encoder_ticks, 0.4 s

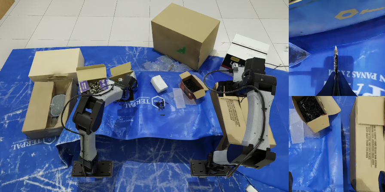R joints -14 78 99 -83 -6 -11, 282 -360 304, 48 -1 -88, -3 -100 -1, 98. L joints -25 113 76 -32 -12 -27, 416 153 36, 41 4 -91, 8 -100 -1, 3. Camera -185 32 988, 54 0 -84, 0 -100 -1
1893,2933,3177,1103,1976,1926,98,1764,3332,2917,1685,1908,1737,3

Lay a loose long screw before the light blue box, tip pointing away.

1893,2933,3177,1103,1976,1926,98,1764,3353,2918,1704,1904,1738,0
